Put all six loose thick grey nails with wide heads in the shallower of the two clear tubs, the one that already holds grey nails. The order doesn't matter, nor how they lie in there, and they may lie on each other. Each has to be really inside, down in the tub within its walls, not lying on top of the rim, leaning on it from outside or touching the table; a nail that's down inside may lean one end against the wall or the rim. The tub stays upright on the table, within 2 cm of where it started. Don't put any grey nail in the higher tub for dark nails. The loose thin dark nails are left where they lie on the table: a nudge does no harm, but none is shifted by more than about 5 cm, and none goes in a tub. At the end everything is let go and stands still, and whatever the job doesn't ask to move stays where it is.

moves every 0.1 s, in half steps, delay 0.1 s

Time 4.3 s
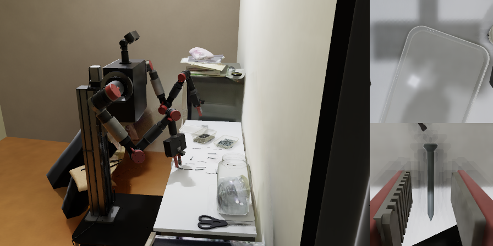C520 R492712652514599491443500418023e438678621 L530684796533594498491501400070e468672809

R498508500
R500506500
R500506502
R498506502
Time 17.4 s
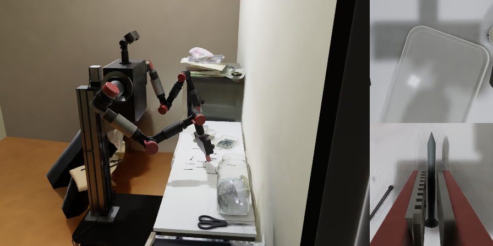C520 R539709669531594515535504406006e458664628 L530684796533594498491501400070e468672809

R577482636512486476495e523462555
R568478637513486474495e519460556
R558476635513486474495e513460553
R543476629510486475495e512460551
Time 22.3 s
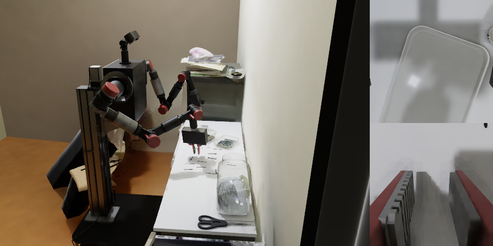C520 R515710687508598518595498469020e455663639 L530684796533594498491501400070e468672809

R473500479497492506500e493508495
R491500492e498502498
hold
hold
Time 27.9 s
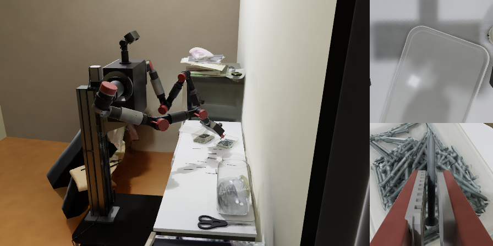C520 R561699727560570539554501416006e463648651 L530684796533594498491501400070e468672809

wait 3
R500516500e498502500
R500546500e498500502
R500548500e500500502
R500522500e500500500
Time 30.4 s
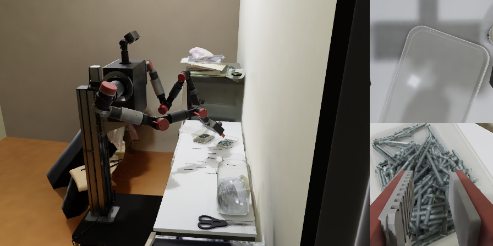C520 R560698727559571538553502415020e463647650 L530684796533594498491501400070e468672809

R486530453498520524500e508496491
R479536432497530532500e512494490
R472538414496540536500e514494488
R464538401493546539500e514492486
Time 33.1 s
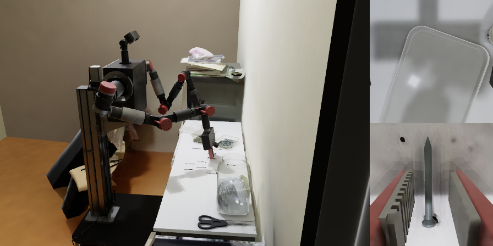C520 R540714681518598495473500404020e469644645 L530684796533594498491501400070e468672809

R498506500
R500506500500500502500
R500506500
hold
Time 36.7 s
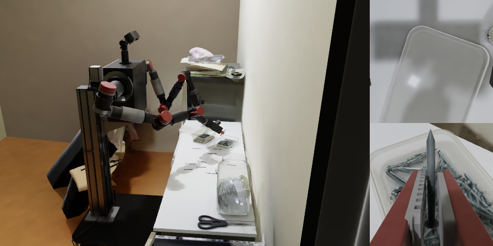C520 R561696734569560540550501413006e467647647 L530684796533594498491501400070e468672809

hold
hold
hold
R500522502e497500506
R500560502e489500518
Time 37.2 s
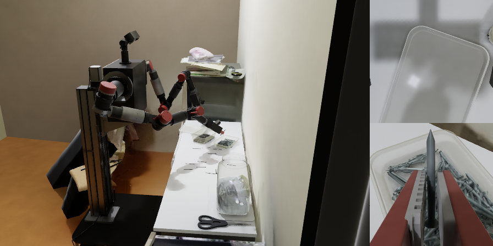C520 R562697734570559541550501413006e466647647 L530684796533594498491501400070e468672809

R500564500e487502520
R498532498e492502511
R498506500
hold
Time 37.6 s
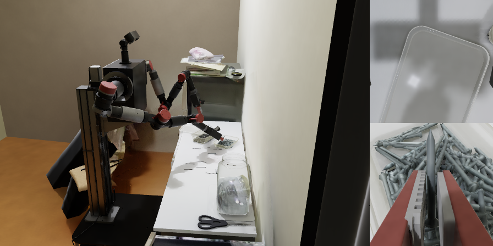C520 R561706734569560541550501413006e465647650 L530684796533594498491501400070e468672809

hold
hold
hold
R500498500500500500515
R500498500500500500515
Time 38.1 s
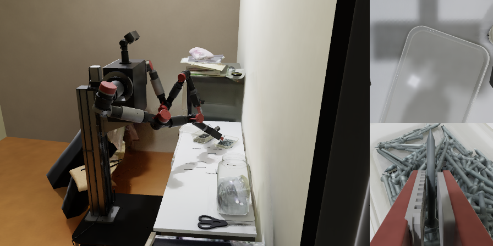C520 R561705734569560541550501413011e465647649 L530684796533594498491501400070e468672809

R500486500500500500509
R500476500
R500472500e494506499
R500472498e492506501
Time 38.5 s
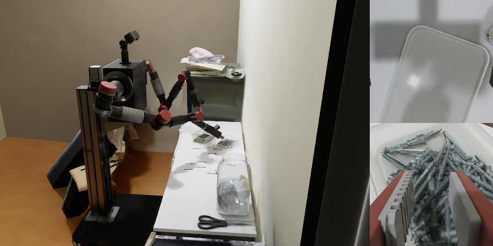C520 R561701734569559541550501414020e465648648 L530684796533594498491501400070e468672809

R500474500
R500474498
R500472500
R502486500
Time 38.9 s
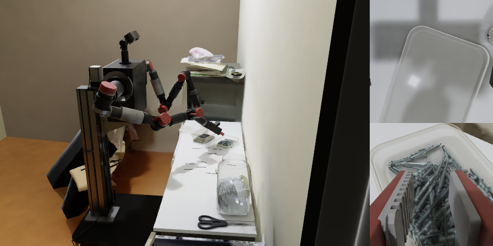C520 R561696734569560541550501414020e465648648 L530684796533594498491501400070e468672809

hold
hold
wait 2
R499502494500502502500e500500500
R497512479498508510500e500498502
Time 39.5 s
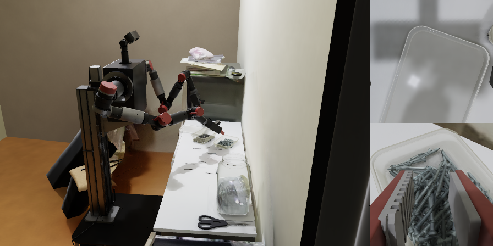C520 R561695734569560540550501413020e465648648 L530684796533594498491501400070e468672809

R492524460497518520500e499494506
R487530443495526528500e499494508
R477536429493532531500e499492508
R468538424492536535500e499492508
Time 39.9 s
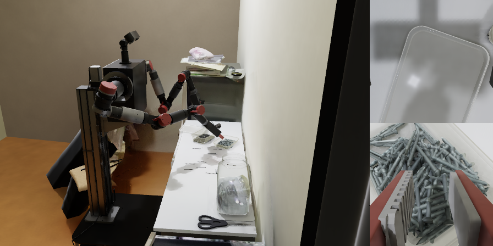C520 R558702722562574525531506405020e465647649 L530684796533594498491501400070e468672809

R459536418492540537500e498490510
R452528421492540533500e499494508
R447524426493536531500e499496506
R450518437493532527500e499494506
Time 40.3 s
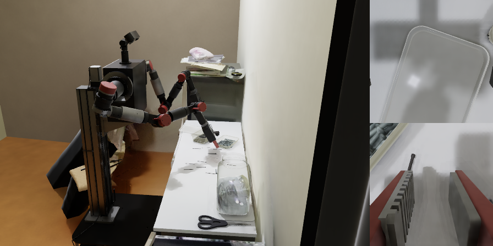C520 R548708705545589505501505400020e465645651 L530684796533594498491501400070e468672809

R459510455494524521500e501494506
R476504474496514513500e501494504
R491500490497506504500e500498502
hold
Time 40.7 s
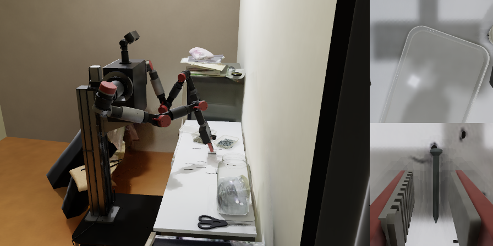C520 R542710698535594497488501401020e465644651 L530684796533594498491501400070e468672809

hold
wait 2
R498504500
R498508500502498502500
R498510498
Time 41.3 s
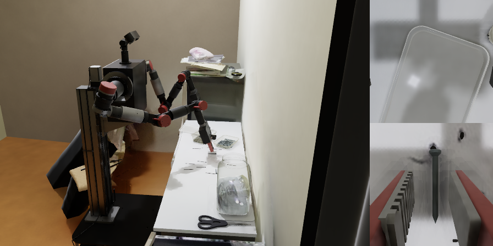C520 R542710698535594497488501401020e465644651 L530684796533594498491501400070e468672809

R500508498
R498508500
R498506500
R498506500
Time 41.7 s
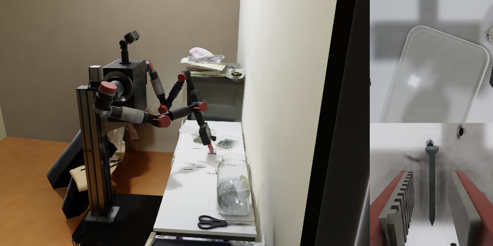C520 R542712698534594497488501401020e465645651 L530684796533594498491501400070e468672809

R500506498500500502500
R500506498
R498508500
R498506500
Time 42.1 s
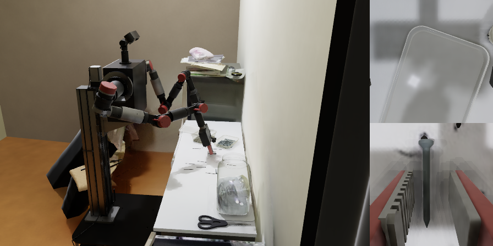C520 R542714697534594497488501401020e465645651 L530684796533594498491501400070e468672809

R498506500
R498508500500498502500
R498508498
Re492500509
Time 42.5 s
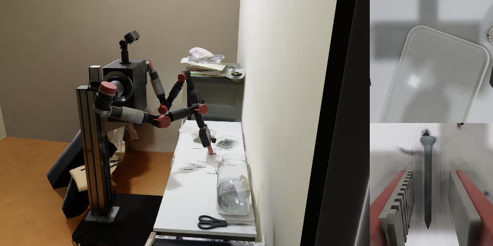C520 R541715697533594497489501401020e464645651 L530684796533594498491501400070e468672809

Re492498509
hold
hold
hold
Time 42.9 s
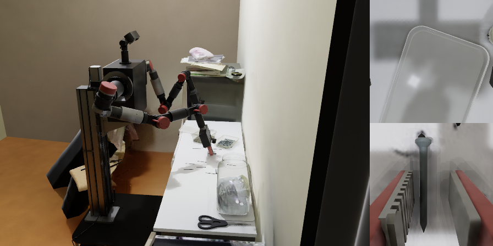C520 R542715697533594497489501401020e464645652 L530684796533594498491501400070e468672809

R500500502500500500480
R500500502500500500480
R500500500500500500490
hold
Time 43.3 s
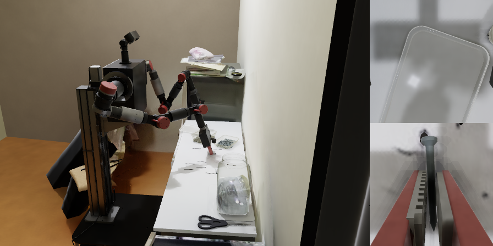C520 R541715697533594497489501401006e464645652 L530684796533594498491501400070e468672809

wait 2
R500488500
R500476500
R502472500
R502472500
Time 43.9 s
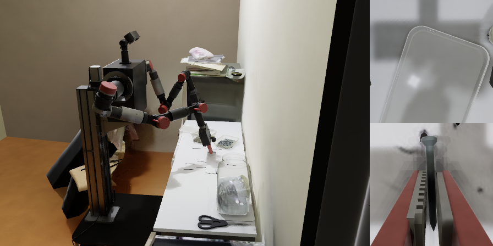C520 R541712697533594497489501401006e464645652 L530684796533594498491501400070e468672809

R500486500
hold
hold
hold
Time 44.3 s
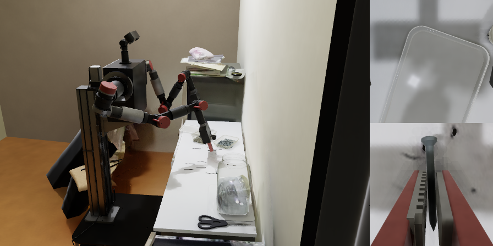C520 R541710697533594497489501401006e464645652 L530684796533594498491501400070e468672809

R509498506501498496496e500500500
R529492521502490486496e500502498
R552484543505480472496e501504494
R567478560506474464496e501506492
R569470572507470459496e503504494
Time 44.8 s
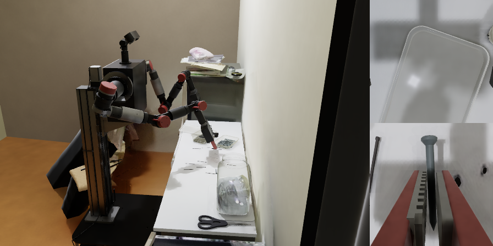C520 R551706706549587506503505400006e465645651 L530684796533594498491501400070e468672809

R563462582507466457496e502508490
R549462581507466461496e504506490
R533464572508470465496e504506490
R519470556505476472496e501506492
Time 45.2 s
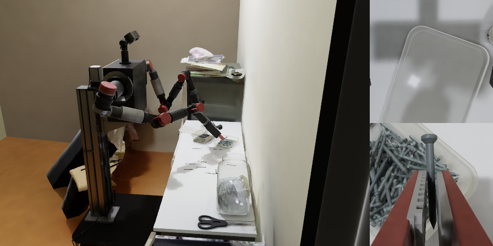C520 R563698723570567525529506405006e465646650 L530684796533594498491501400070e468672809

R509484532503486484496e500502498
R504494511501496496496e500500500
hold
hold
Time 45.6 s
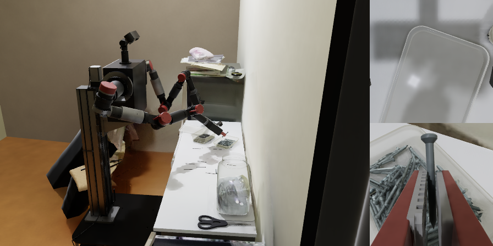C520 R564696727572563530535504406005e465647649 L530684796533594498491501400070e468672809

hold
hold
R500522502e495502503
R500560502e492502513
R498564500e490500512
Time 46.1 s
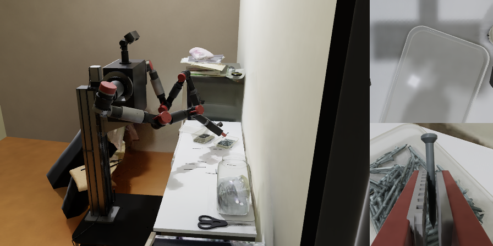C520 R564701727572562530535504407005e465647650 L530684796533594498491501400070e468672809

R498530500e495502505
R500506500
hold
hold
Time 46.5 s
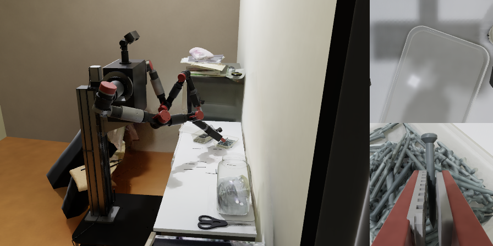C520 R564706727572563530535504407005e464647651 L530684796533594498491501400070e468672809

hold
R500498500500500500516
R500498500500500500516
R500486500500500500510
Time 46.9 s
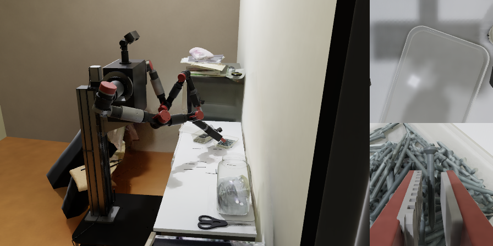C520 R564706727572563530535504407020e464647651 L530684796533594498491501400070e468672809

R500476500
R500472500
R500472498
R500472500
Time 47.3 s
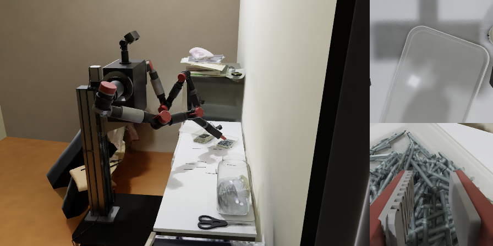C520 R563700727572562530535504407020e465647650 L530684796533594498491501400070e468672809

R500474500e494506501
R502484500e491506503
R500498498
hold
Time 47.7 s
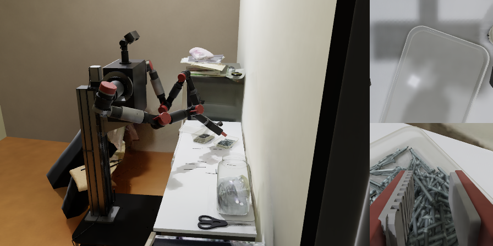C520 R564696727572562530535504407020e465647650 L530684796533594498491501400070e468672809

hold
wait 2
R501502494502502500500e500502498
R506506475505512507500e503502494
R515514448510524516500e507496493
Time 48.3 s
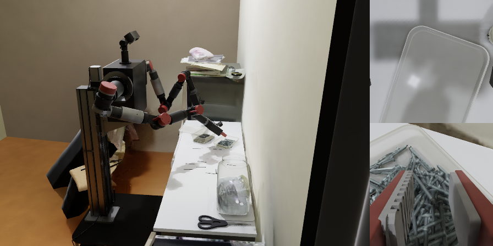C520 R564697725572564529532507405020e465647649 L530684796533594498491501400070e468672809

R519518424513536520500e510496488
R518524404516546527500e513496484
R513526387517552531500e513496482
R505528375521562532500e514496476
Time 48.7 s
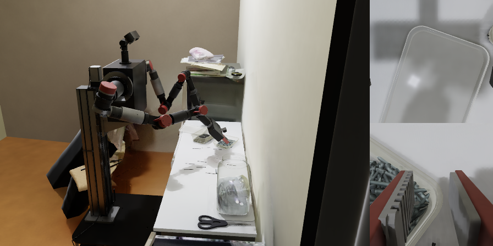C520 R567703705565575514496521402020e467647646 L530684796533594498491501400070e468672809

R496528367521568532500e517494472
R486526366521572534500e519492473
R475522368523576534500e519490473
R462518376521576534500e517490470
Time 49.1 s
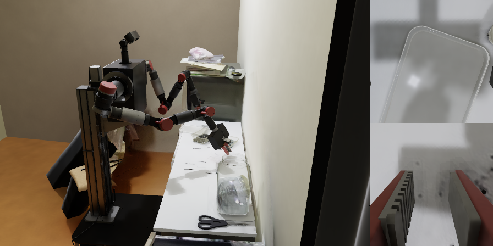C520 R564708676546589497439528426020e471645640 L530684796533594498491501400070e468672809

R454514385519574534500e517490470
R450506396515572529500e515490472
R446502410512568528500e513492472
R448500424510562526500e514490474
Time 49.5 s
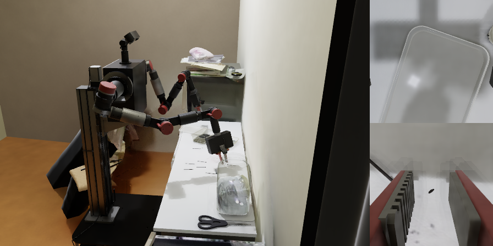C520 R553711654519598490405515474020e474644634 L530684796533594498491501400070e468672809

R453494441509552522500e510494477
R459494455507542517500e507496481
R471494469504532513500e506496487
R483496483503518509500e505494493
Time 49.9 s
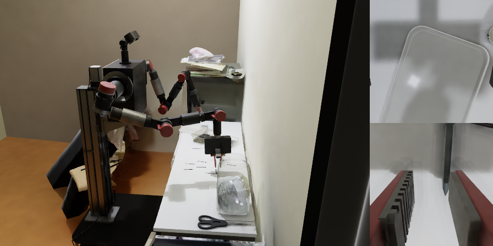C520 R544709643502600491400502508020e476642630 L530684796533594498491501400070e468672809

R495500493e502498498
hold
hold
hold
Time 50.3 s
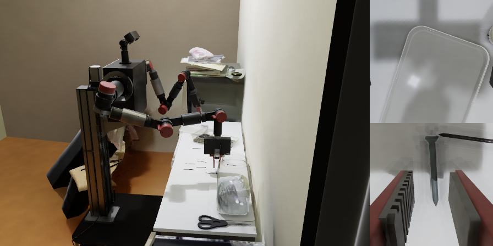C520 R543709642500600492401501511020e476642629 L530684796533594498491501400070e468672809

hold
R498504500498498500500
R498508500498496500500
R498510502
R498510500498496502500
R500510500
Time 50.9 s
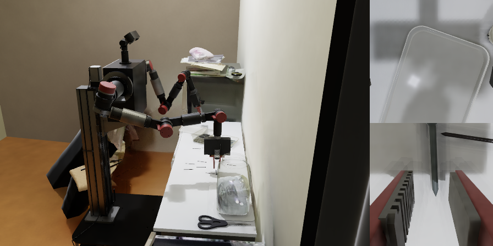C520 R543711643500600491400500508020e476642630 L530684796533594498491501400070e468672809

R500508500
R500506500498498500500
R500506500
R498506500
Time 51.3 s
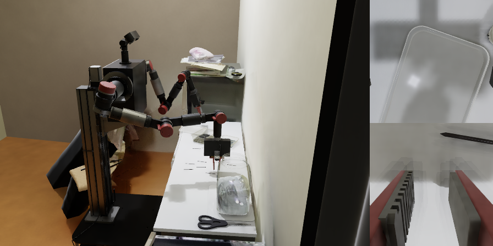C520 R543712643500599490400501507020e476642630 L530684796533594498491501400070e468672809

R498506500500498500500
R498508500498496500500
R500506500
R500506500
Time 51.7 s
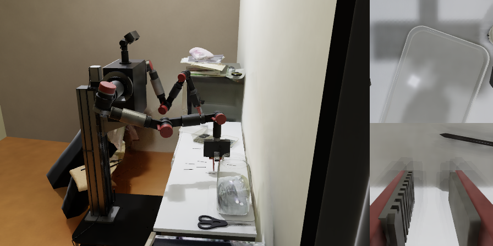C520 R543714643500599489400501505020e476642630 L530684796533594498491501400070e468672809

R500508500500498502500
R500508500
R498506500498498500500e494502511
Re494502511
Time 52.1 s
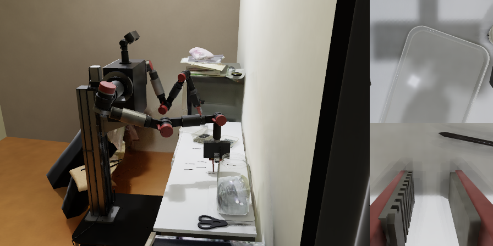C520 R543715642500599487400501504020e476642631 L530684796533594498491501400070e468672809

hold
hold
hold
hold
